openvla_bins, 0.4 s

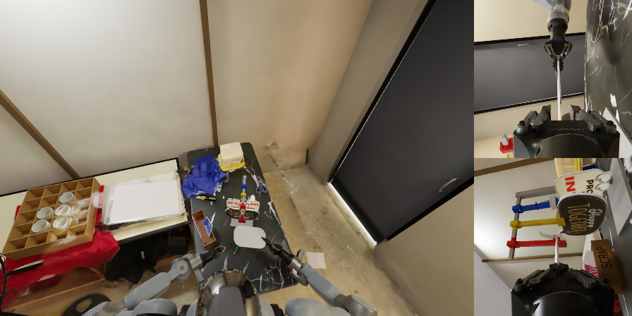R 149 464 1226, -79 -56 24, -23 63 74, 3. L -23 476 1158, 86 -23 46, -22 63 74, 31. Camera 1398, 1 -66 -75

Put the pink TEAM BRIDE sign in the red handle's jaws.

128 128 128 128 128 128 0 140 125 135 127 128 128 80
